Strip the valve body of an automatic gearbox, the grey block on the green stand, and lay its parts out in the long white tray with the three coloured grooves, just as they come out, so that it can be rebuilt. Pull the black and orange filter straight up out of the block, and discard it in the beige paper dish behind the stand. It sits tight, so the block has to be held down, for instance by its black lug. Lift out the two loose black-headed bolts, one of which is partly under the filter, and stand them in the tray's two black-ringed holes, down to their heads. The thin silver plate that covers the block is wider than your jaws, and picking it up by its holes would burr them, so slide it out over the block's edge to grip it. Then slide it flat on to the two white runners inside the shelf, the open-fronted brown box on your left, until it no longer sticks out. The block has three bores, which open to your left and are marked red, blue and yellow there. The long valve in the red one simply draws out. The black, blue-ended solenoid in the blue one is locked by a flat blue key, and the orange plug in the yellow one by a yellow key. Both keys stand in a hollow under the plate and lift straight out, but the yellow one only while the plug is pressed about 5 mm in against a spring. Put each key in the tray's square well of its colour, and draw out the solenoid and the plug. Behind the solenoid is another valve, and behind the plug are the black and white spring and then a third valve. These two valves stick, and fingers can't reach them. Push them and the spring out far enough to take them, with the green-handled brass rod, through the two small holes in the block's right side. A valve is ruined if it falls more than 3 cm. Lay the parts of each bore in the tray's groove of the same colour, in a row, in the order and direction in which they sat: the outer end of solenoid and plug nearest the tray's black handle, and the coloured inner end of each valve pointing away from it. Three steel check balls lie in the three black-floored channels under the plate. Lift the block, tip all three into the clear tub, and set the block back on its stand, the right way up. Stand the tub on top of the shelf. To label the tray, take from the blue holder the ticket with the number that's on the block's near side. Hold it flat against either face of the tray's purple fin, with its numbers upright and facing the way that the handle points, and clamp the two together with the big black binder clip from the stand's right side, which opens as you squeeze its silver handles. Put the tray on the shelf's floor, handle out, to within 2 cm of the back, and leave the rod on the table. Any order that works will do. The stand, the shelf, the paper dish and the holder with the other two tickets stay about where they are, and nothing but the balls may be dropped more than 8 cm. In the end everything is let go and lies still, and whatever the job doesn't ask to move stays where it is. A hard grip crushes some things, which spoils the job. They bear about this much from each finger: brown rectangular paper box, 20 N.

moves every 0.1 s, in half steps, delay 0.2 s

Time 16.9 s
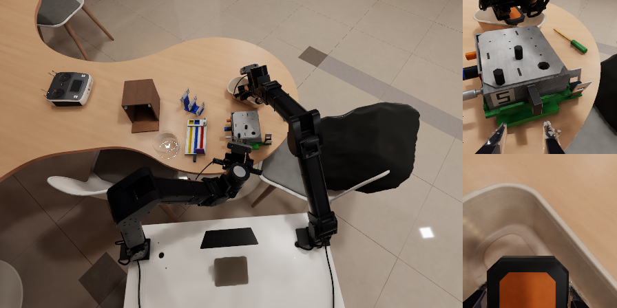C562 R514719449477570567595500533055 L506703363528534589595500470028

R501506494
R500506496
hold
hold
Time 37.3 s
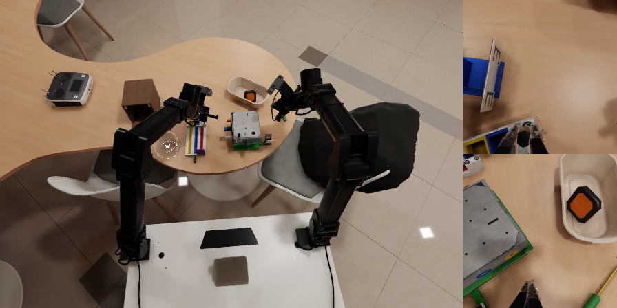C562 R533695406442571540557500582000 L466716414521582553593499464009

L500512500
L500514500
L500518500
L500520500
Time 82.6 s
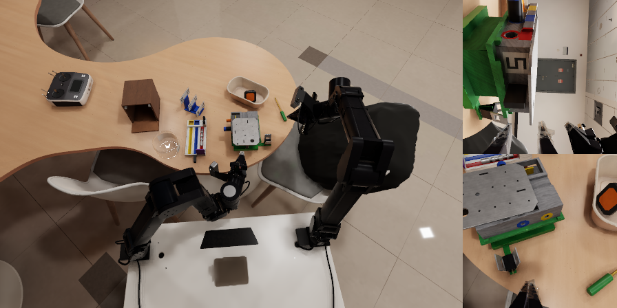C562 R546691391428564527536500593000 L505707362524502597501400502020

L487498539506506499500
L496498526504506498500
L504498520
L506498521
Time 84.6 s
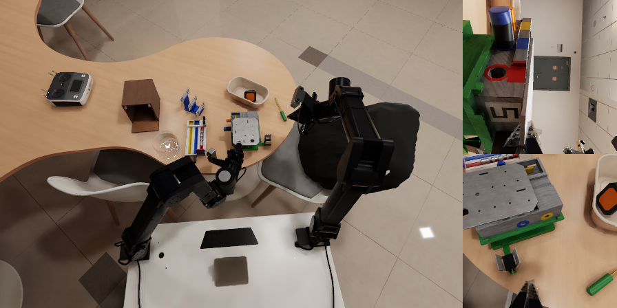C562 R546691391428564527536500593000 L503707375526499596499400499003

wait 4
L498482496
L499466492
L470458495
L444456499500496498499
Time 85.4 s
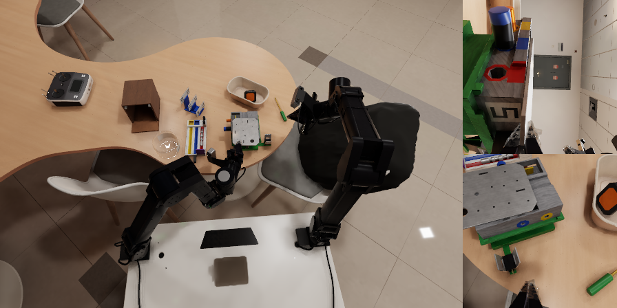C562 R546691391428564527536500593000 L502705375527500596500400500003

L448466504
L443470505
L437474505
L429470506
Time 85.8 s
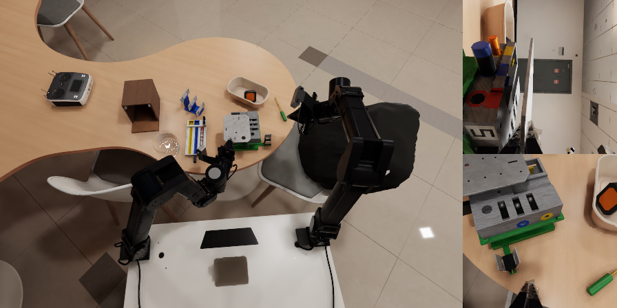C562 R546691391428564527536500593000 L491700375525501597501400501003

L449474506
L453474504504500496499
L443474505
L427468508504498496499
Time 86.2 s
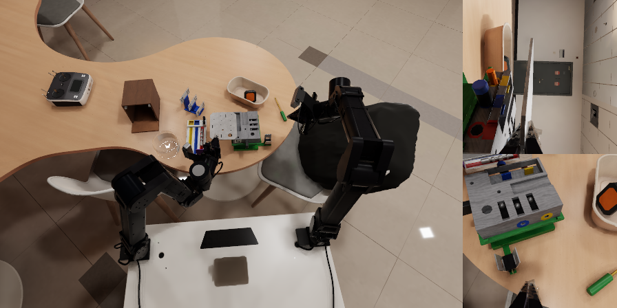C562 R546691391428564527536500593000 L479698376525501597501400501003

L449472506
L453478504
L441482505502500498499
L425480508
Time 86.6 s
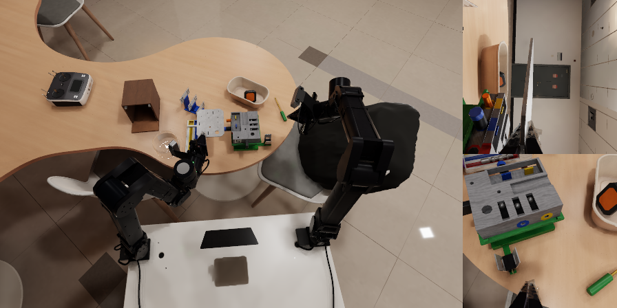C562 R546691391428564527536500593000 L468694377524500597500400500003

L449482506
L453486504
L441490505
L425490506502498498499
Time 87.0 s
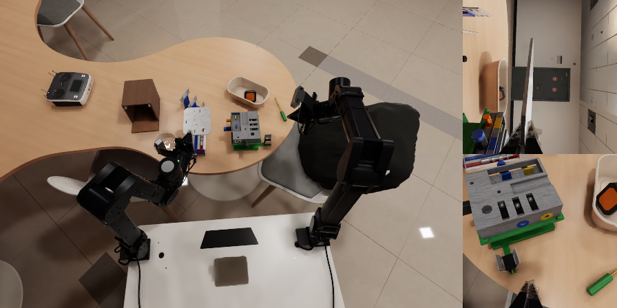C562 R546691391428564527536500593000 L456693378523501597500400501003

L450488504
L453492504
L441496505
L427496508504500500499
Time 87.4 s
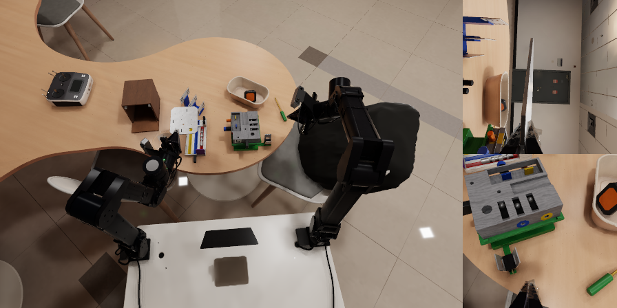C562 R546691391428564527536500593000 L445694379522501598500400501003

L451488506508500499499
L453492504508502499499
L443500505506502501499
L427504506
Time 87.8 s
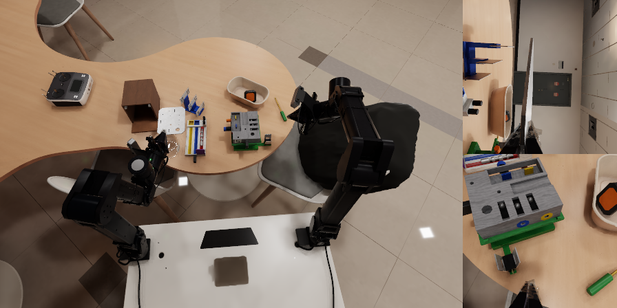C562 R546691391428564527536500593000 L434695380521501598500400501003

L451498504
L453500504506502501499
L445504507506500501499
L429508508506498501499
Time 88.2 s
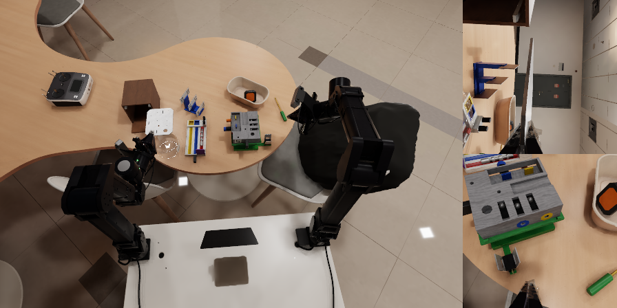C562 R546691391428564527536500593000 L422698381521502598500400502003

L451498506508500501499
L455498506508502501499
L453500506508502501499
L447502506
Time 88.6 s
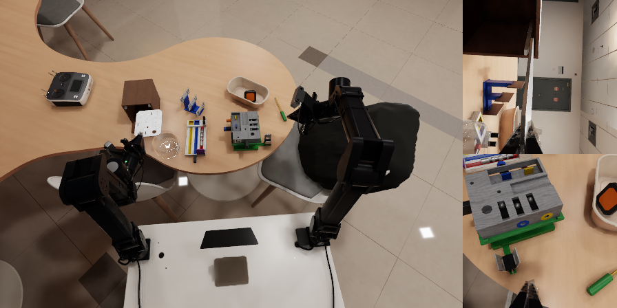C562 R546691391428564527536500593000 L409702382519501598499400501003

L459498505
L469496507
L475498510
L479496510
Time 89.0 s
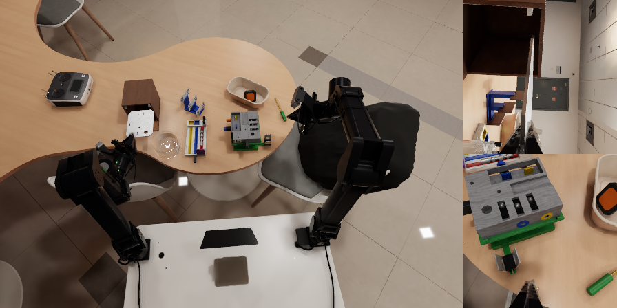C562 R546691391428564527536500593000 L401703383519500598499400500003

L485496507
L485496507
L492494505
L495492510
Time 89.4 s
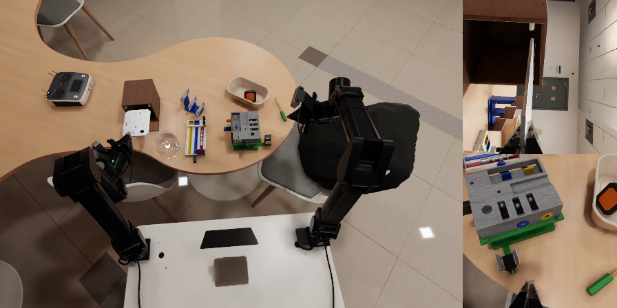C562 R546691391428564527536500593000 L398704385519500598498400500003

L499492514
L497492516
L497494510
L500496504
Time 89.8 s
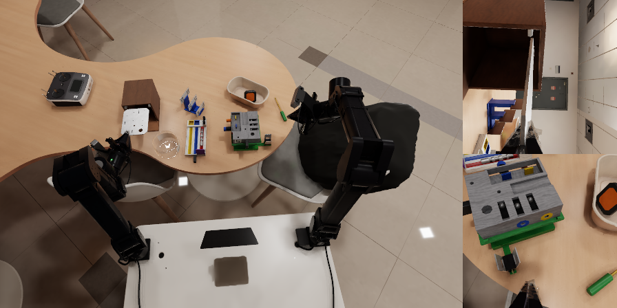C562 R546691391428564527536500593000 L397704386519499598499400499003

L500496502
L500496502
L500496502
L500496502
L498496502
L498496502
L498496502
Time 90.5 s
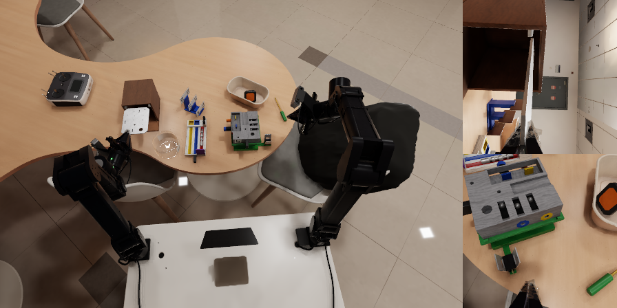C562 R546691391428564527536500593000 L397704387519499598499400499003

hold
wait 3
L502502504
L503502506502498500499
L505504508
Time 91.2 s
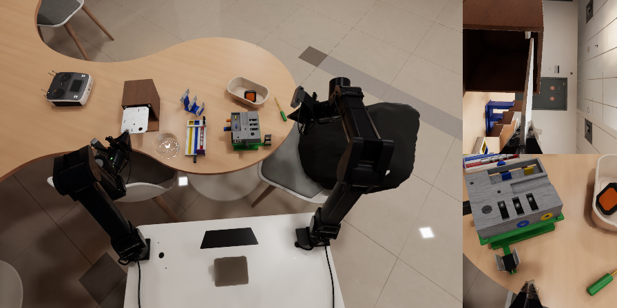C562 R546691391428564527536500593000 L397703387519498598499400499003

L503504510
L501498508
L500492502
L500490500
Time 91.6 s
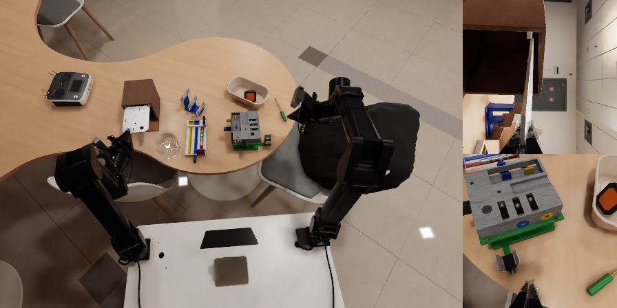C562 R546691391428564527536500593000 L398704389518498598499400498003

L500490500
L499496506
L499498512
L499500514
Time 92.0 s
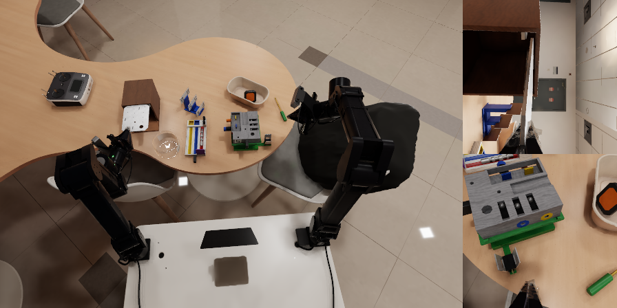C562 R546691391428564527536500593000 L398703389518497598499400497003

L499502514
L499502508
L500504504
hold
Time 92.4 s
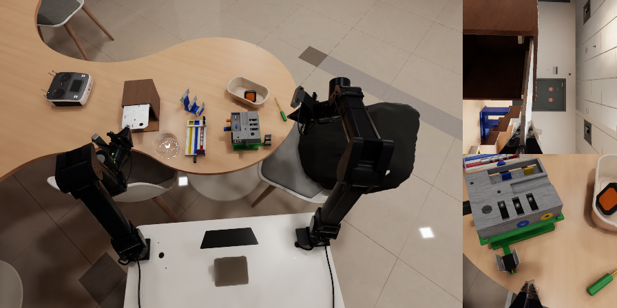C562 R546691391428564527536500593000 L397702392518497598499400497003

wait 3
L499502516
L497502530
L497502540
L497504540
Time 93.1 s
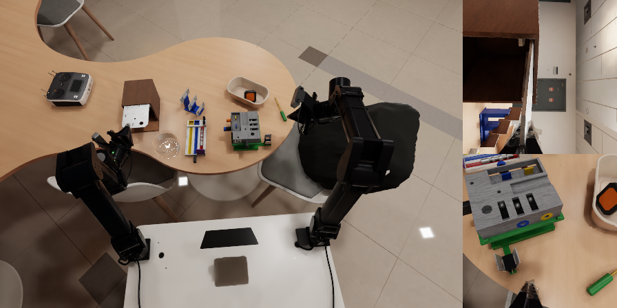C562 R546691391428564527536500593000 L397702394518497598499400497003

L495504540500500498499
L495504540
L495504540
L497502538
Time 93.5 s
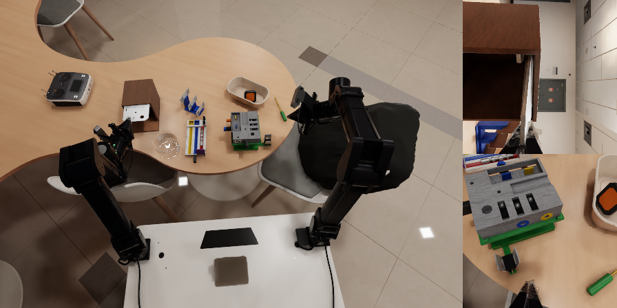C562 R546691391428564527536500593000 L396703402518497598499400497003

L498502526
L498502520
L496500518
L496500518
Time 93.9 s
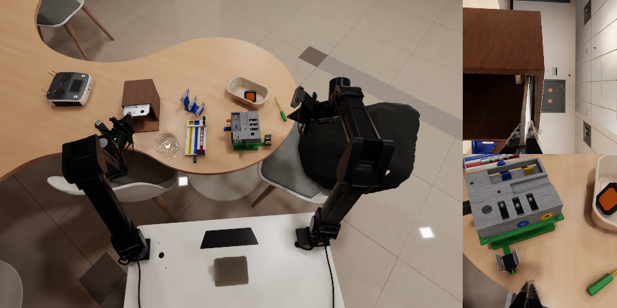C562 R546691391428564527536500593000 L396703408518497598499400497003

L498500518
L499500514
L499502512
L499504514
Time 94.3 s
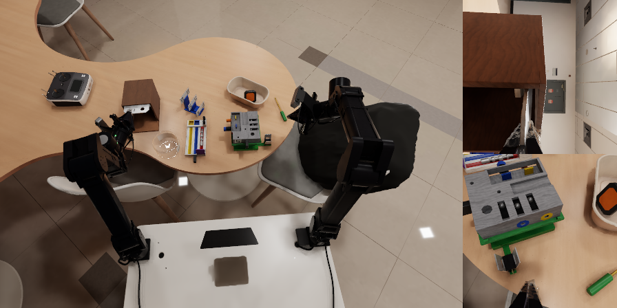C562 R546691391428564527536500593000 L396703411518497598498400497003

L499504512
L499504506
hold
hold
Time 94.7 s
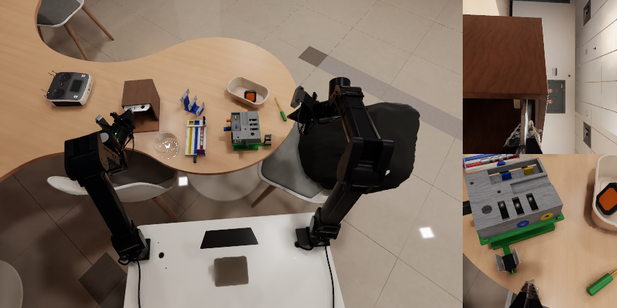C562 R546691391428564527536500593000 L395703413518496598499400497003

hold
L500504500498500500514
L500502500498500500511
L500504500498500500507
hold
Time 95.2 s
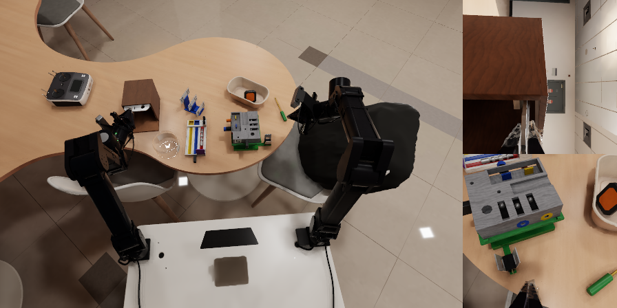C562 R546691391428564527536500593000 L395704413518497598498400497013

hold
hold
L501500484
L503500466
L505496460
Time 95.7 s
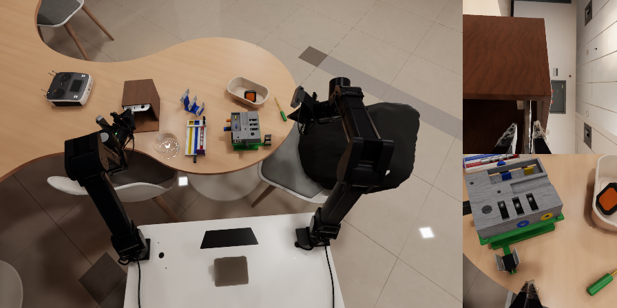C562 R546691391428564527536500593000 L396705412518498598498400498013

L503496464
L504494478501500508500
L505494490503498514500
L506496499502496524500
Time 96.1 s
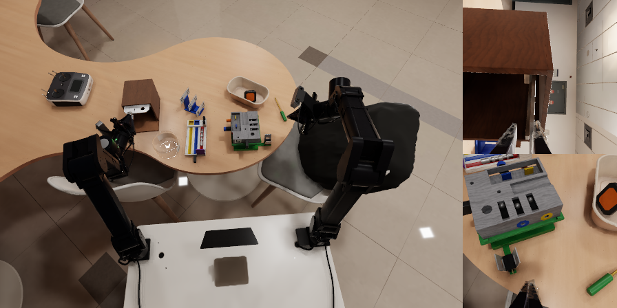C562 R546691391428564527536500593000 L396704406517498598500400498013

L506496501503492532500
L508496501505490539500
L508496501505488541500
L508496501502488542495
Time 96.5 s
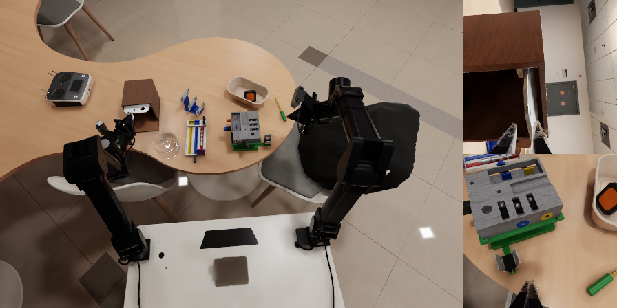C562 R546691391428564527536500593000 L397704406514499599516401497013

L506494501502488542495
L506496499503488540500
L506498499505488541500
L506496501503490536500
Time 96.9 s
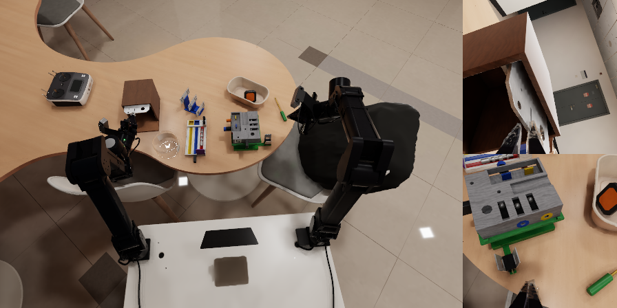C562 R546691391428564527536500593000 L399704406507501600540409498006

L504492500505492533500
L502494500504494524495
L502494498502496518495
L502496498503496510500
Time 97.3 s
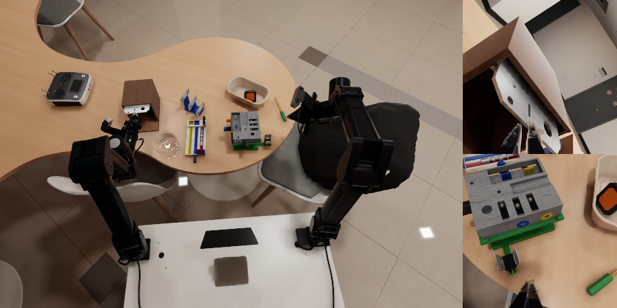C562 R546691391428564527536500593000 L400704407502500600557418499000

hold
L499494512
L498498522
L498500528
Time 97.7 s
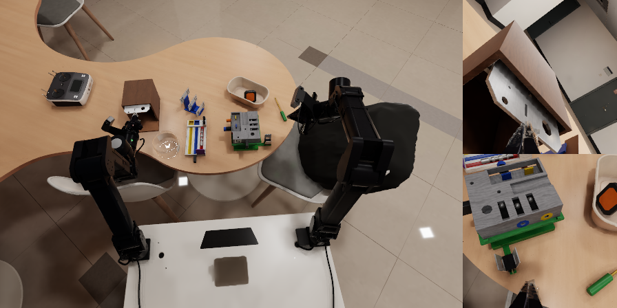C562 R546691391428564527536500593000 L400703408501499600561421498000

L498502526
L498504518
L499504514
L499504514
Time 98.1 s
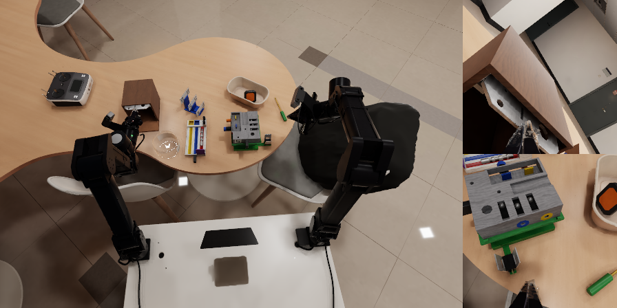C562 R546691391428564527536500593000 L400703412501498600561421498000

L499504516
L501504510
L499504510
L499502514
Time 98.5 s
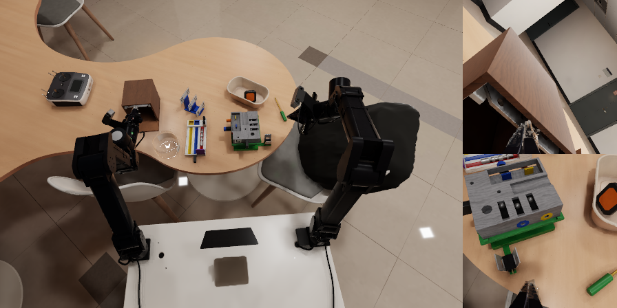C562 R546691391428564527536500593000 L400703414501499600561421498000

L499504510
L500504504
hold
hold
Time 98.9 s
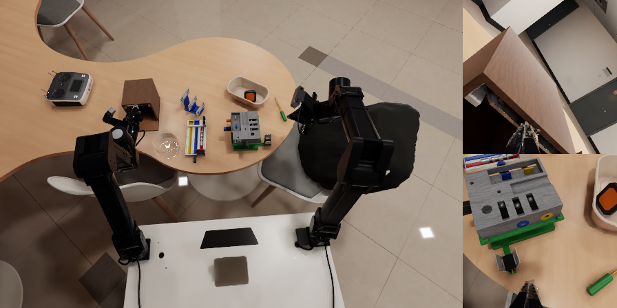C562 R546691391428564527536500593000 L400703416501499600561421498000

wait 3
L498502480
L500502456
L506456448
L510404455506502501500
L534390459504502496500
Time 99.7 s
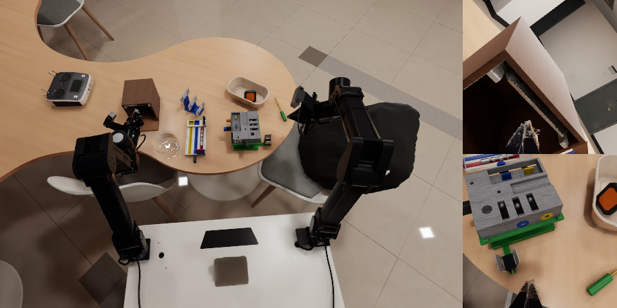C562 R546691391428564527536500593000 L400700409500501600561421500000

L552412458497502490500
L567454462493502485500
L569484466495500486500
L571502468495500484500
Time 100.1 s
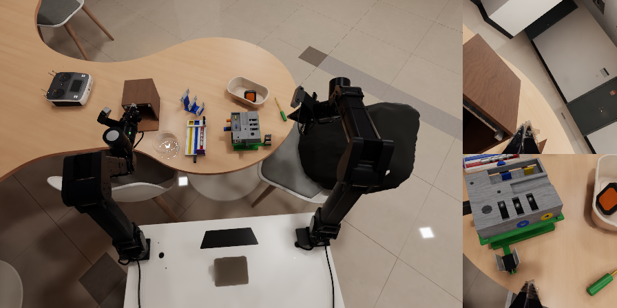C562 R546691391428564527536500593000 L408685402501499600558419499000

L544496480499500488500
L542492479499498488500
L554498474497498488500
L573498470497500486500
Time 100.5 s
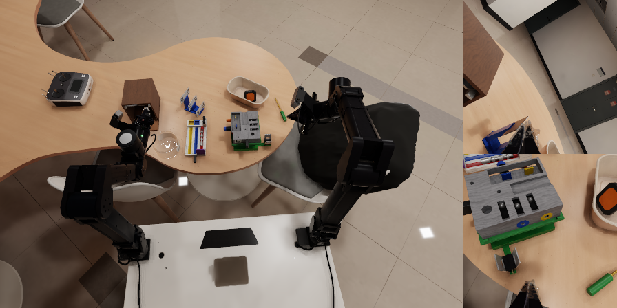C562 R546691391428564527536500593000 L419686398501502600553415502000

L542498479499498488500
L540496479499498488500
L554496474499498486500
L573496468499500484500
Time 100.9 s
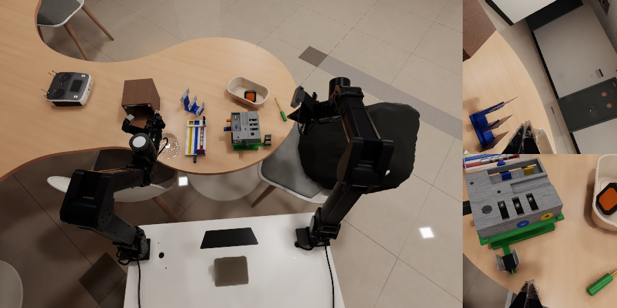C562 R546691391428564527536500593000 L429686394501504600547412503000

L542498477499498488500
L540498479499498488500
L552498474499498488500
L571498470497500486500
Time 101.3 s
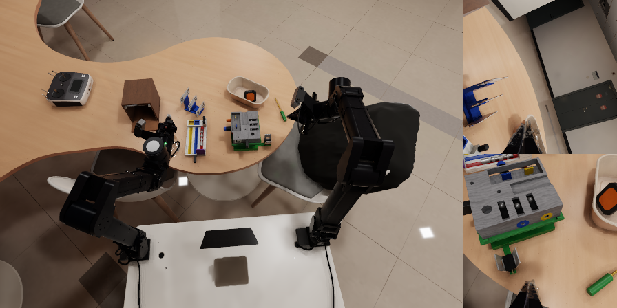C562 R546691391428564527536500593000 L442686389501505600541409504000

L542496479499498488500
L542496481499498488514
L554496476499498486507
L571500472497500484500
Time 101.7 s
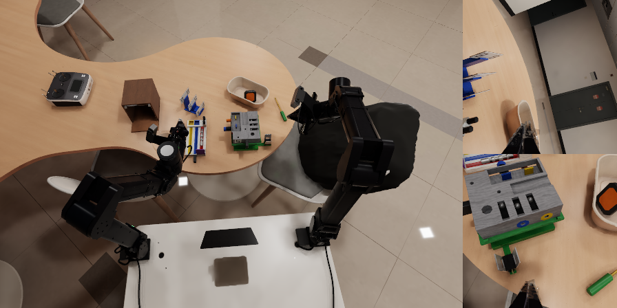C562 R546691391428564527536500593000 L451686385501507600536407506003

L544502482499500488500
L542506483499498488500
L554508478499498486505
L571510472497500484505
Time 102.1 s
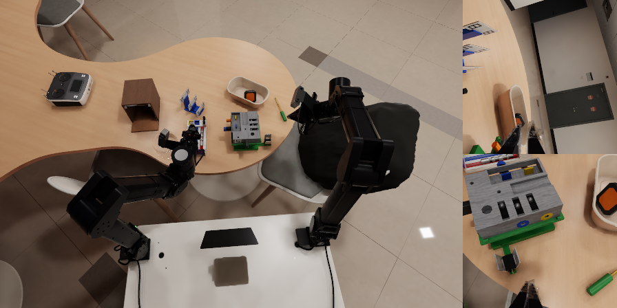C562 R546691391428564527536500593000 L464687380502508600529405507006

L544504484499498488500
L541512485499498488505
L552520482497498486505
L568524476497500484500
